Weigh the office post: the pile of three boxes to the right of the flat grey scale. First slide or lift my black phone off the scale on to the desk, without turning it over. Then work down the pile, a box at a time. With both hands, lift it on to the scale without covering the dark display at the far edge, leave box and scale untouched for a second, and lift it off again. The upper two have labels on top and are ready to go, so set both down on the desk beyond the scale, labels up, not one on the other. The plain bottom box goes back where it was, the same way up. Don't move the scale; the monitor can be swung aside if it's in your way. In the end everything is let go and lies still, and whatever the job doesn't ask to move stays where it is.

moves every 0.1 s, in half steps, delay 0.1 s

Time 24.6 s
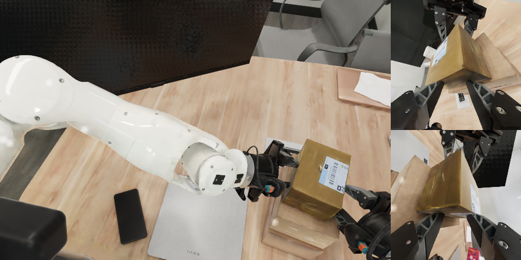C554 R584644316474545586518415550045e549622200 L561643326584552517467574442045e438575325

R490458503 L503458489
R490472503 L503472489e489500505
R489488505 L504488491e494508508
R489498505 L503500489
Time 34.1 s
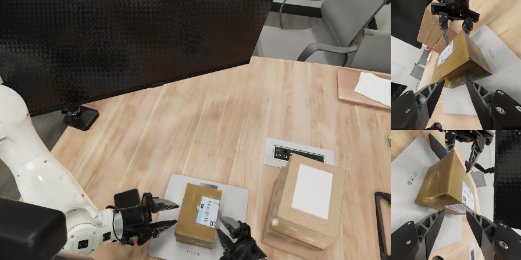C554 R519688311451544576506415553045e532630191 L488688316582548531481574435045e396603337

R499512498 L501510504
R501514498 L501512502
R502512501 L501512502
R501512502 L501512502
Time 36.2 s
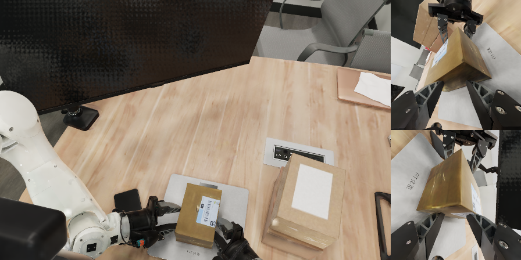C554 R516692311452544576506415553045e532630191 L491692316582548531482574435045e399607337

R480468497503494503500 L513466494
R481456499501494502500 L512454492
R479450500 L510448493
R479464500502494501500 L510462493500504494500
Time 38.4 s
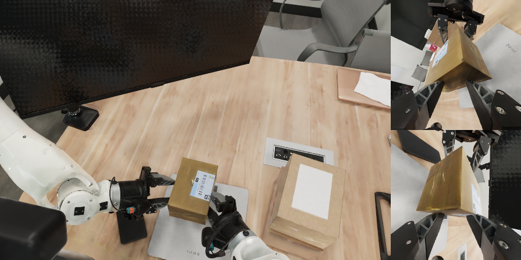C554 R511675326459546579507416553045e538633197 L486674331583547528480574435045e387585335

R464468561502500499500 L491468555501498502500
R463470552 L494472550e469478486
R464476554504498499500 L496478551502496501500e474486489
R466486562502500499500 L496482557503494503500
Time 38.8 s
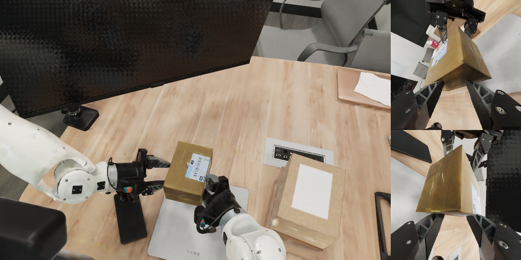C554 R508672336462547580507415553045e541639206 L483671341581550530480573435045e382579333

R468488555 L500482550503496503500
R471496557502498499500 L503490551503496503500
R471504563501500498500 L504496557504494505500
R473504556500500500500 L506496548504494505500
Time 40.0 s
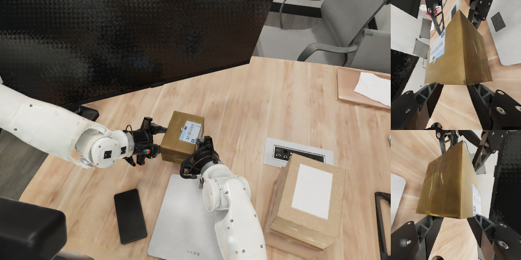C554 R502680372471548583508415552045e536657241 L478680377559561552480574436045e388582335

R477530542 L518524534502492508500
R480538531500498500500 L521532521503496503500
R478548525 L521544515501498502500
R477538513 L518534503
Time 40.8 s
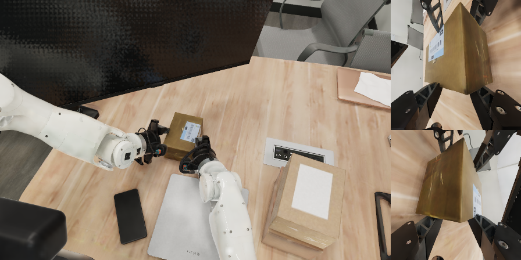C554 R501695382473549583508415553045e531660250 L477695387549565559480574436045e396593338

R494502500502500499500 L507498496
R499500498 L502498499500502500500
R506502498500500500500 L496498501
R506500498 L496498501
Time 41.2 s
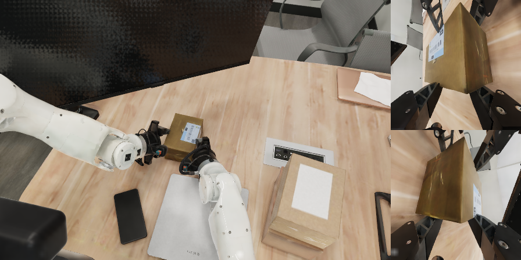C554 R502696381474549583507415552045e530660250 L477696387549565558479574436045e396594338

R508498498 L492498502
R510498497 L488498501
R514498498 L486498502
R514498498 L486500502
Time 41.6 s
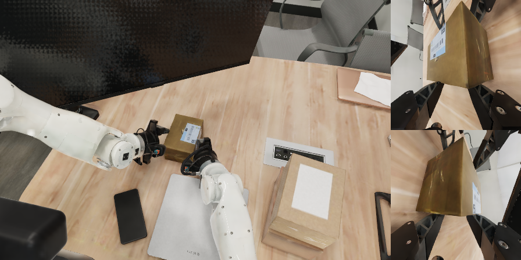C554 R503696381473549583508415552045e531660249 L476695387550564558479574436045e395593338

R514500498 L488500501
R512500497 L490500501
R508498498 L494500500
hold
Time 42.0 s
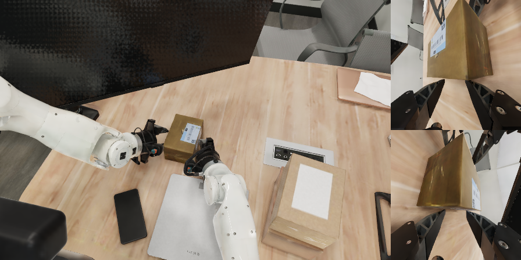C554 R505696381473549583508415552045e532659249 L474695388550564558479574436045e394593337

hold
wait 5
R506476500501504504500 L494474502499494496500
R512450499503506510500 L488450503498490492500
R511420495502504506500 L494418500500494492500
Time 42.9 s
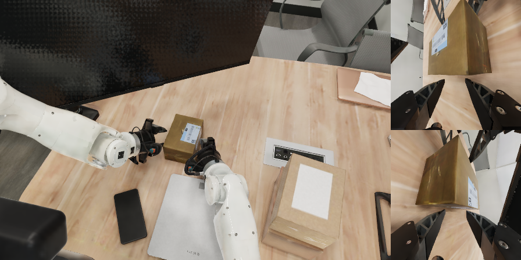C554 R506693380473548584510415552045e532659248 L473693387549564559482574435045e392591337

R508404491 L500404494501502496500
R507398475 L497412476500510492500
R515406460501500498500 L491426461499514490500e434462474
R521430450 L488454451497516490500e438478474
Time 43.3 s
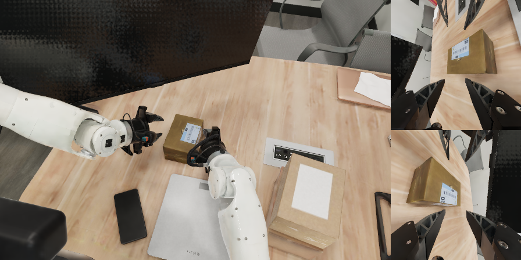C554 R508675376474548584512415552045e536657245 L471675384554562557483574435045e383581334

R522442454499498498500 L497464453495516489500
R522454456 L497474455495514489500
R531454457501500498500 L503476460493514492500
R537456456 L510478457491514492500
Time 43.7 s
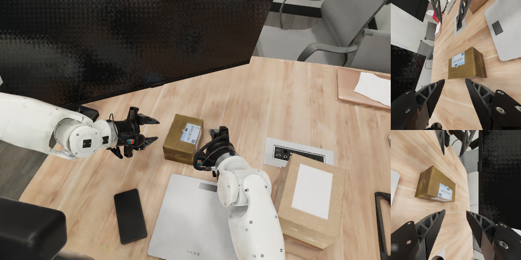C554 R513663367473548584511415552045e541653238 L471668375565559548482573435045e373577329

R538458458 L514476463493514492500
R543460460504500499500 L520480463490514493500
R547464461 L527482463488514493500
R550466464504502499500 L532480466490514493500
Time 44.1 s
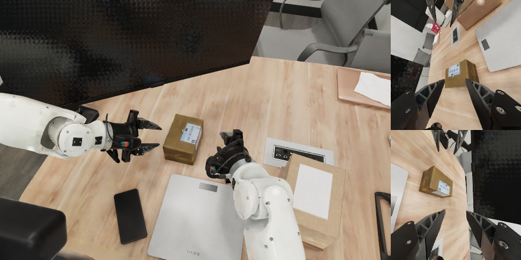C554 R520655359473547584510414551045e544649229 L474664367572558536478570432045e370575327

R552468466504502501500 L538484468488512493500
R557472467504502501500 L545486468484512494500e509510508
R559474468504502501500 L546486472486512494500e511512509
R562476471504502501500 L549488475484510494500
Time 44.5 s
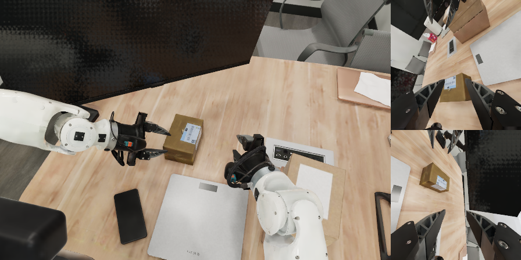C554 R532647351473543586511412547045e544646221 L483661359579558522474563427045e373575328

R567480474505502503500 L555492473482510497500
R567484474505504503500 L557492475484510496500
R569486473505504503500 L560496476482510497500
R569486473505504503500 L562496476480510497500
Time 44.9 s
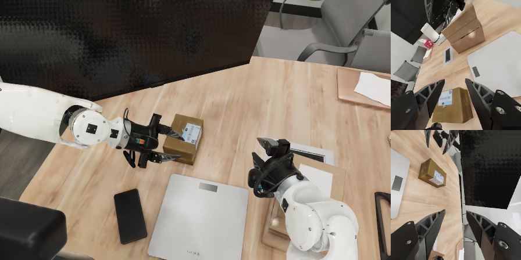C554 R544642346473538588512410543045e544644217 L493660353581558508469553421045e379577331

R570488475505504503500 L561494480482508497500
R569492473 L560496478485506498500e539526518
R570496469502504501500 L564498475485506498500e541530517
R568496470e494502495 L564496475482506497500
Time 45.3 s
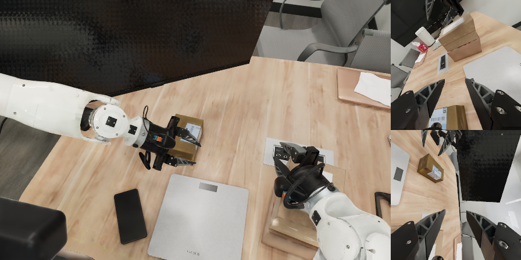C554 R558639340474535590514409539045e543643214 L505659347581558496465544417045e387580335

R567500466501506502500 L560496478484506496500
R568498463501508502500 L560496476485504498500
R564502462498506501500 L559498474485504498500
R561508459496506501500 L559498474487502498500
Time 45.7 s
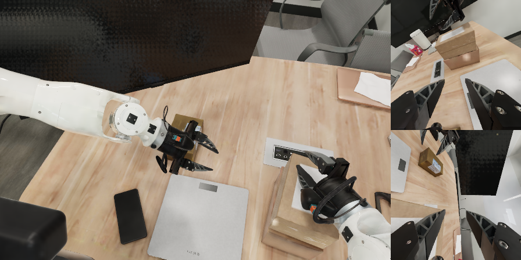C554 R568639334476534591515409538045e543643213 L516659342582556488463535414045e395584337

R562510457494508502500 L557500475489500497500
R560512457494508502500 L555498473489502499500
R557514454494508500500 L553498474489502499500
R556518450491508498500 L553498476489500499500e536532502
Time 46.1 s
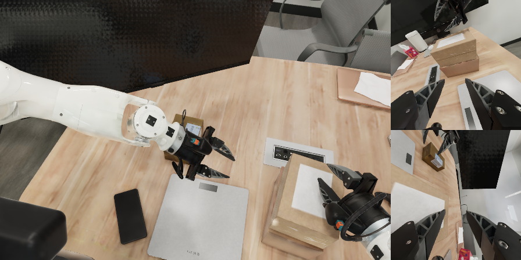C554 R580640326480537591517410540045e543641211 L526659337582554482462529412045e404587337

R555518453492508500500 L551500475491500498500e534534501
R549518454492508500500 L547498476493498498500
R541520457491508498500 L540498480494498500500
R535518463491506498500 L532500482
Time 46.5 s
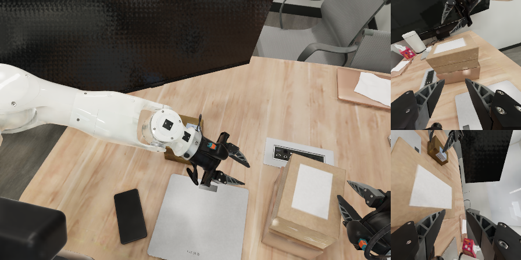C554 R590643317484542589518412544045e543639208 L536659332582553479462524411045e411592337

R529516471494506500500 L526500488496498499500
R520512477496504501500 L520500490
R515510481496504501500 L517498493
R516512483496504499500 L515498494
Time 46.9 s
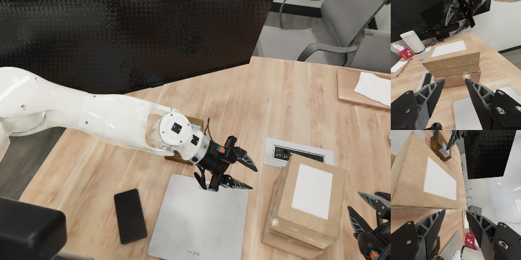C554 R594645311487545588519414547045e543638207 L540659329582552478462522410045e415593337

R514510485 L513500494
R511510486496502501500 L512500497498498499500
R509510487 L512500497
R509508489496502501500 L512498497
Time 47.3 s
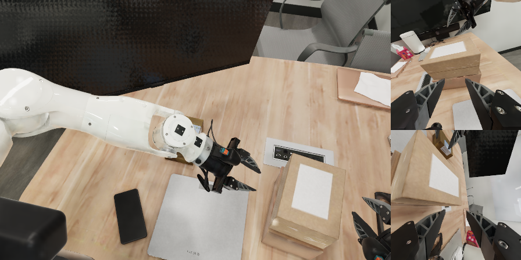C554 R597647309489547588520415548045e543637206 L542659328583552478463522410045e416594337

R509508489 L511498495
R508506491498502499500 L510498497
R507506494 L506500498
R503504495 L504500501
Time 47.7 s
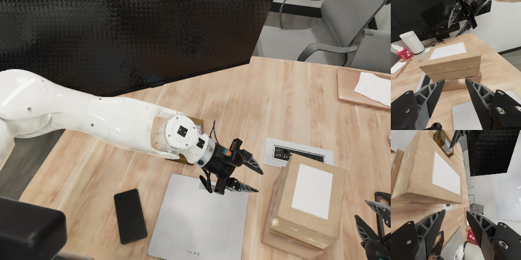C554 R598647307489548587520415549045e543637206 L543659327583552478463522410045e417594336

R501502498
R501504498
R501504498
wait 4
R491528505487498500500 L519506492499506502500
R483554511475496499500 L539512484499512502500
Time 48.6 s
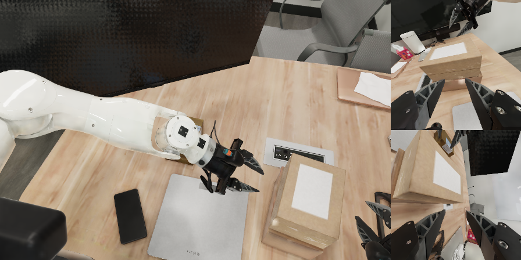C554 R598649307490550586520416551045e543637206 L544659327583552478462521410045e419595336

R478568511472496504500 L543514483501508502500
R483570505475498507500 L535516490
R490550501483500505500 L521512492
R483530505490500503500 L524508491
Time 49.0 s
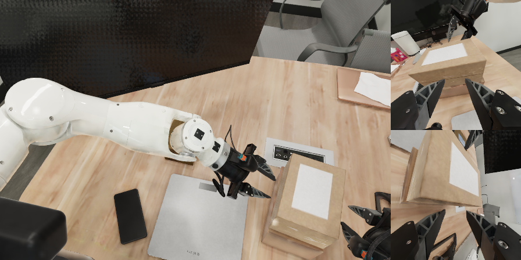C554 R595662308487564576521427565045e545635206 L552662324581552474458520411045e427597334

R472522510492500502500 L534506488
R465512515 L532500480499502498500
R467500516501496502500 L525494478
R477492513 L514490483499502496500
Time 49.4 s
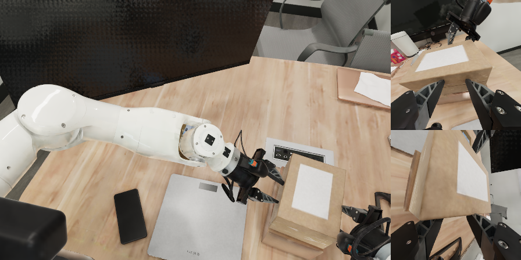C554 R591665310487567573522431568045e545635206 L557663322581553474458521411045e432599332

R479490513504494501500 L513484480499504496500e501512498
R479478513504494501500 L509474481497504497500e498506501
R480468510504494501500 L509462481496504495500
R481456512504494501500 L509450481498504494500
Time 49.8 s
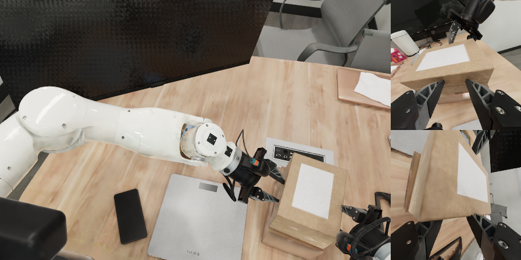C554 R590664310487567573523431568045e545635206 L558662322581553475459520411045e432600331

R481452512502494501500 L509442481498504494500
R481466512502494501500e513480496 L509456481498504494500
R481482512504492501500e507486496 L509474481499504496500
R480494510502494501500 L508484479497504497500
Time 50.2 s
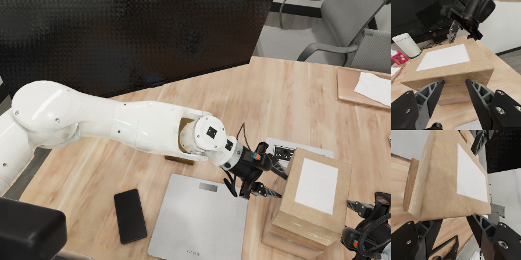C554 R590658310487567573523430568045e546633206 L558656322581553475459521411045e431597332

R481492512502494501500 L510482478496504495500
R483492511502494501500 L510482478498504494500
R482492509502494501500 L511482480498504494500
R480492510502494501500 L510482478498504494500
R480492510504494501500 L510482478498506494500
R457488510505490503500 L485478477499502496500
R433486511503486503500 L462474476
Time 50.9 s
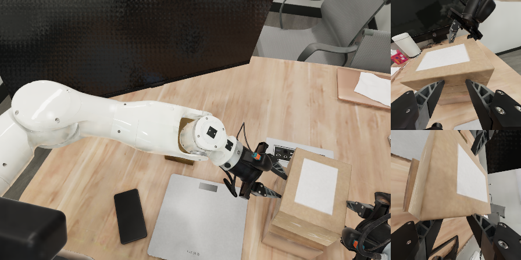C554 R590658310486567573523430568044e546632205 L557656322581553475459520411045e429596333

R415482510504484505500 L445470475499500498500
R409480510504484505500 L440470474499498498500
R419482509504486505500e489488478 L448470473
R417484508504484505500e491484478 L447474476499500498500
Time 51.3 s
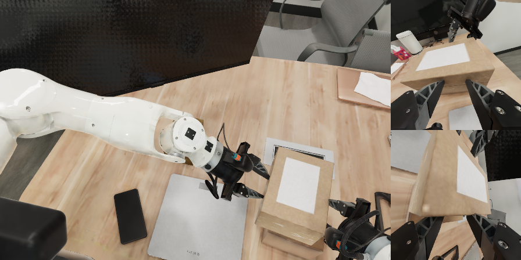C554 R578656310481566572521431569044e543633202 L545654322581555478462520410045e418593336

R410488506504484505500 L441476476499498498500
R414488506504484505500 L447480476501498498500e440502507
R414492506504484507500 L445486477501498498500e440508503
R409500504504484507500 L443488475499498498500
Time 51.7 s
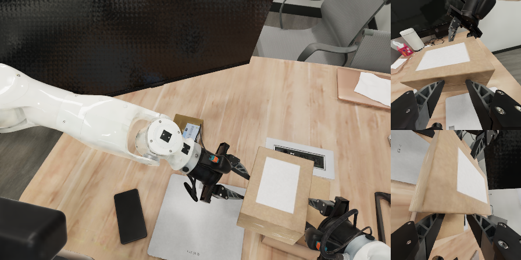C554 R565655310475565572518430570044e540632198 L532653320581557482466520408045e406591338

R413502503504484507500 L447490476
R413506503504484507500e485494484 L447496476501500498500
R409510502504484507500e482496482 L443502475501498498500
R415512500502484508500 L448504473502498499500
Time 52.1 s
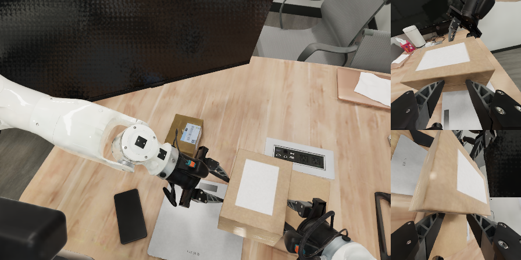C554 R551658309467563570516431570044e536632195 L517655318580558486469520407045e393592337

R416516500504482507500 L451510477
R414522498504482507500 L447516476502500499500e449516490
R418520497504484507500 L453516474e453518489
R422522498505486509500 L457518473499498498500
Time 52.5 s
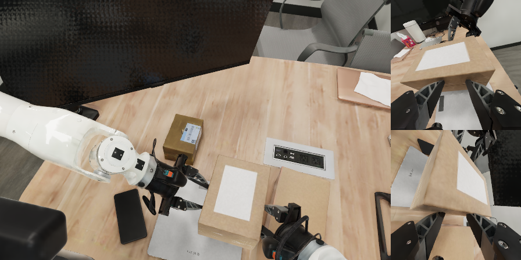C554 R541663308462562568514431571044e532633193 L507660316579560489471521407045e384593335

R420530496505486509500 L455526474499498498500
R424528495505486509500 L459524474
R427528494505486509500 L462528476499500498500
R426534495505484509500 L461534474502500499500
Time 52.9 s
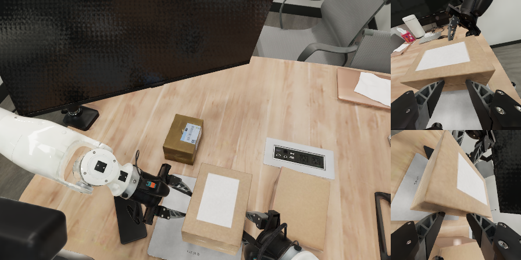C554 R531670306456560567512431571044e526635191 L497667314578562491473521406045e376596333

R430532496505486509500 L465530475
R436538496505488509500 L472532475499500498500
R443542498505490509500 L476536476
R451530498505490509500 L487524479e485526492
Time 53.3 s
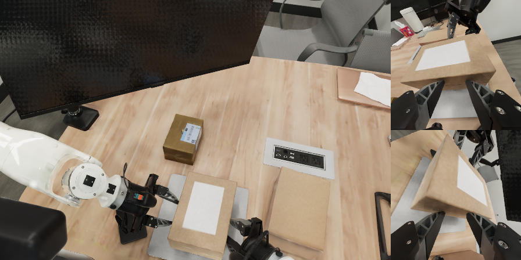C554 R523680305451559564510431571044e521638191 L488677312576564494475521406045e371599331

R465522502504494507500 L500520485e494526495
R476522505504496505500 L507518490
R478518504504496505500 L509514489499502496500
R485506505503496503500 L508504491
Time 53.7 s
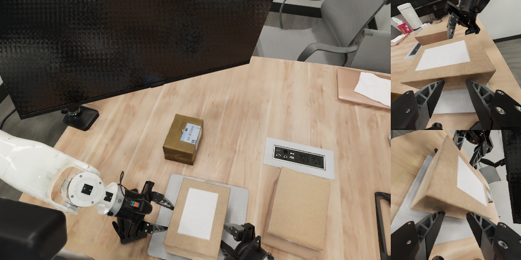C554 R520687304449558564510431571044e518640192 L485684311576565494475520405045e370603330

R488500503 L505498494499502498500
R494500502501498502500e513490496 L501496496
R500500500e517488495 L495496497
L497496497500500500500
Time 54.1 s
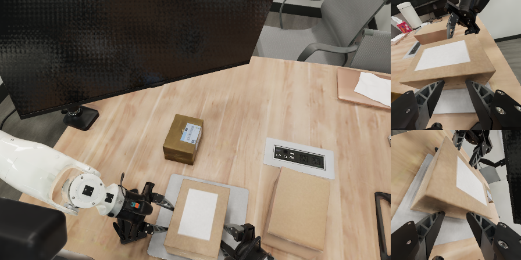C554 R520688304449558564510430571044e519640192 L485685311576564494475520405045e370604330

R503498497 L493498498
R508498498 L489498499
R510498499 L488498501
R512500499 L488498501
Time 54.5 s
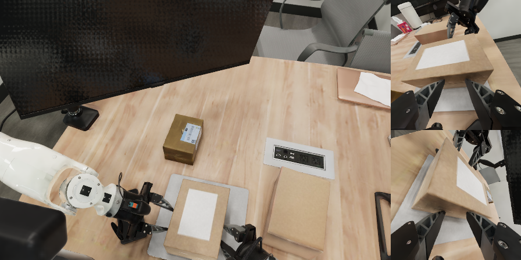C554 R521688304448557563510430571044e521639192 L484685311576565494475520405045e369603329

R512500499 L487498500
R510500499e515486495 L489498499
R504498501e513486496 L493500498
hold
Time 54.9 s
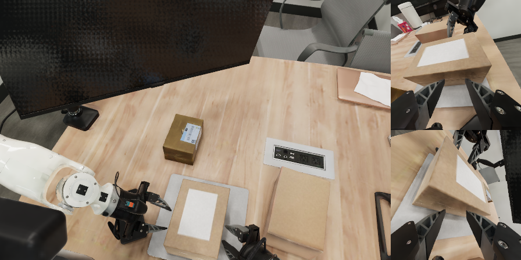C554 R523688304448557564510430571044e523638192 L482685311576565494475520405045e367603328

hold
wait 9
R492502502 L513502500
R483504505499502498500 L523504501500502500500
R473500508502500499500 L527498498499504498500
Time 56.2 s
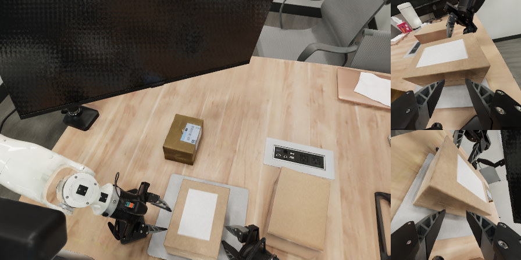C554 R522689304448558563510431571044e523637191 L483685310576564493474520405045e368603329

R467492510 L526494495
R477490507503498503500 L519490494499502496500
R476484505504494505500e508494498 L519482492500502494500
R476474503504494505500e513488496 L516472491500502494500
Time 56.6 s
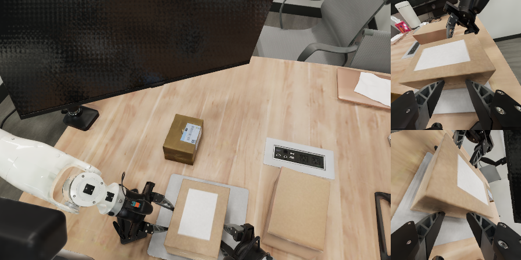C554 R520689305450558564511431571044e521638191 L485686311576565493474520406045e370603330

R476464503506494505500 L516460489500502494500
R478452504505494503500 L516446489500504494500
R478446504505494503500 L516440491500504494500
R478462504505494503500 L516456491500504492500
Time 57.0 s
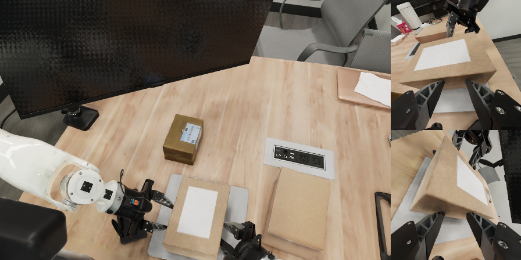C554 R520684305449558564511431571044e523636190 L485681311575565493474520405045e369601330

R478480502503494503500 L516474489500504492500
R478488502503494503500 L515480487500504494500
R478488502503494503500 L515482487500504494500
R478488502503494503500 L515482487498504494500
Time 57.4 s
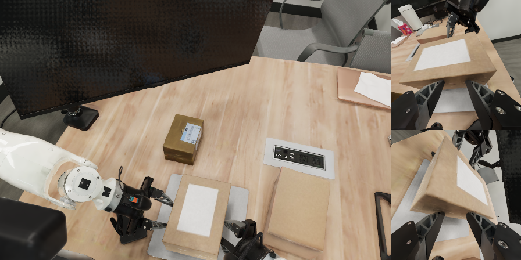C554 R520681305449558564511431571044e524635190 L485679311576565493474520406045e368600329

R478488502505494503500 L515482487498504494500
R478488502505496503500 L516482489500504494500
R478488502505496503500 L516482489500504494500
R478488502503494503500 L516482489500504494500
R478486504503494503500 L516482489500504494500
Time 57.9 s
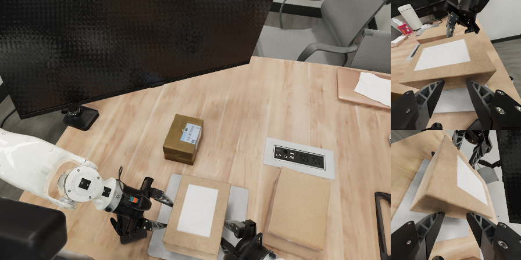C554 R520681305450558564511430571044e523635190 L485679311576565493474520405045e368600329

R478488504503494503500 L516482489500504494500
R478488502503494503500 L516482489500504494500
R478488502505494503500 L516482489500504494500
R484484515505496503500 L521478502500504494500
R489482528503496503500 L527476515
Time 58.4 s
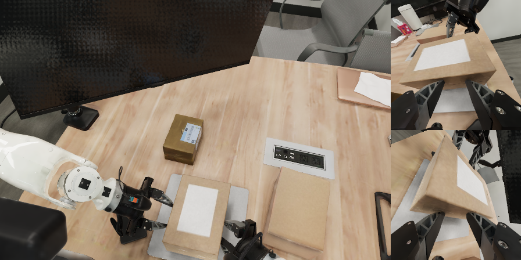C554 R520681305450558564511431571044e525635190 L485679311576565493474520406045e369600329

R500478548502494501500 L538472537501500498500
R507478560502492501500 L545470547501498498500
R501480548505492503500 L540470536
R500484548502492501500 L539472534501498498500
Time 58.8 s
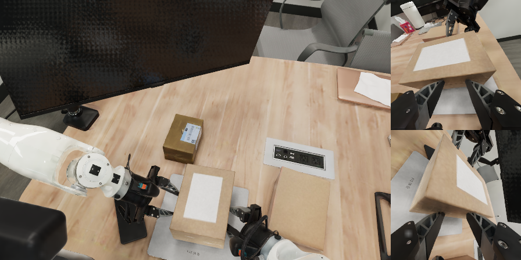C554 R524679314450559564510430571044e533637197 L489677320575566495476520405045e372598331

R504482557502492501500 L546470543502496499500
R505480553502492501500 L545468541
R505482551502494501500 L545470539501500496500e526504509
R507484558502492501500 L546470545501498498500e530504510
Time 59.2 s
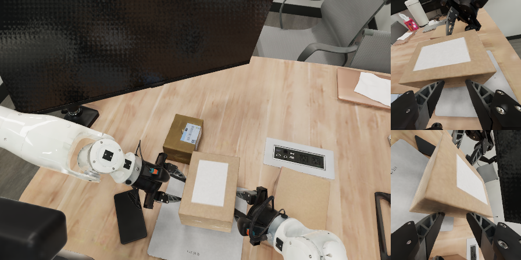C554 R529677325450559563507430571044e542639207 L494675329573568498478520404045e376597333

R503484551502492501500 L545470541
R503486551501494502500 L545472539501498498500
R505488559501494502500 L548474544500496500500
R503486553502492499500 L547472538501498498500
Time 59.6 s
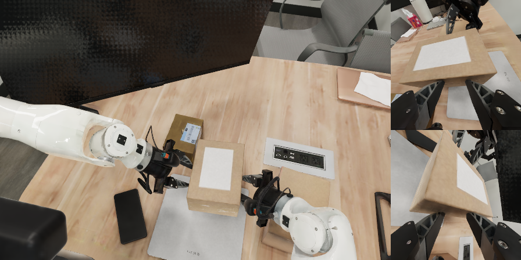C554 R534675336450560562505430572044e550638218 L499673339571571501482520404045e381597335

R501490554502492499500 L545474539501498498500
R503492562502492499500 L548476544502496499500
R501492554502494501500 L547474538502496499500
R499496554502492499500 L547478538502496499500
